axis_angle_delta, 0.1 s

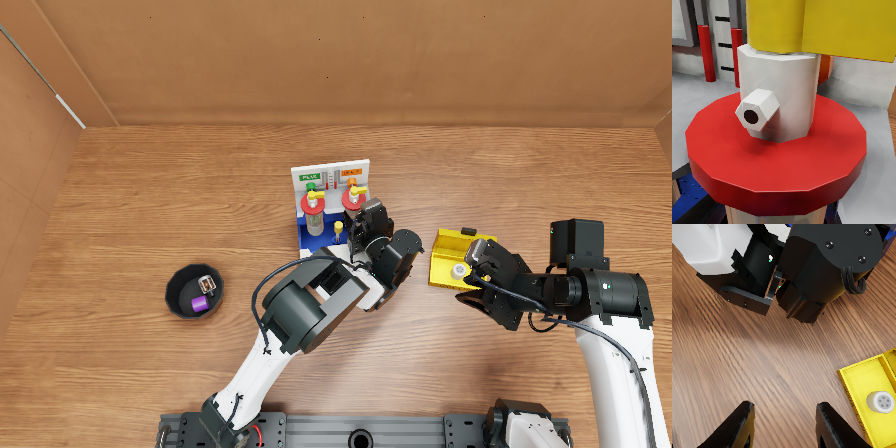R 215 -167 239, 30 59 -75, 87 -49 -5, 32. L 447 19 98, 89 45 -10, 45 -89 1, 41. Camera -18 47 923, 46 1 -89, 1 -100 -1

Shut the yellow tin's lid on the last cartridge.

right position: 3.2 -0.7 -0.7; rotation: -0.43 0.43 -0.80 8.0; gripper: 2.6
left position: 0.0 0.0 0.0; rotation: 0.99 -0.12 0.03 0.3; gripper: 5.3
